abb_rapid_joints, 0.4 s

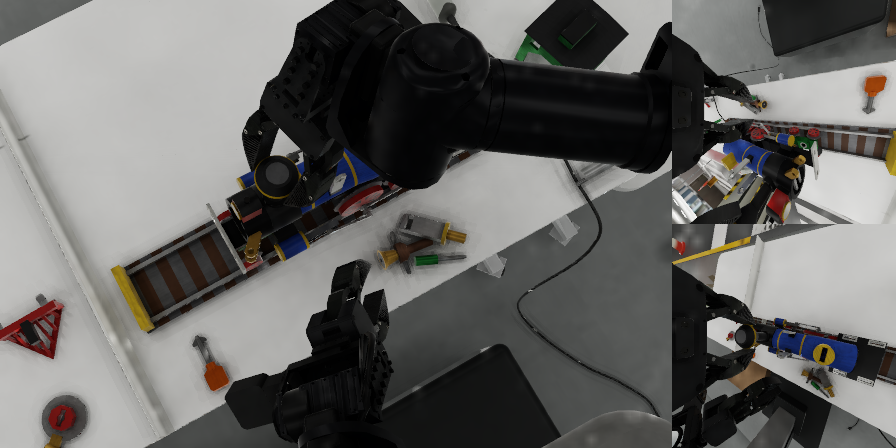R joints -50 -28 59 -98 -165 -42 -79, 453 -33 225, -6 37 -93, -97 -22 -3, 49. L joints -15 25 -71 -119 136 -59 39, 314 -68 118, 39 -44 -81, 90 -3 44, 34. Camera 216 34 1101, 18 -11 -98, -52 -86 0
T_ROB_R: MoveAbsJ [-50.1,-27.9,58.9,-98.1,-164.9,-42.3,-78.7], vmax, fine, tool0;
T_ROB_R: g_MoveTo 49.4;
T_ROB_L: MoveAbsJ [-14.8,24.9,-71.3,-119.1,136.4,-59.2,39.2], vmax, fine, tool0;
T_ROB_L: g_MoveTo 33.6;

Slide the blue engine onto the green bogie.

T_ROB_R: MoveAbsJ [-51.2,-25.9,59.2,-97.5,-164.6,-43.2,-78.5], vmax, fine, tool0;
T_ROB_R: g_MoveTo 7.6;
T_ROB_L: g_MoveTo 33.9;
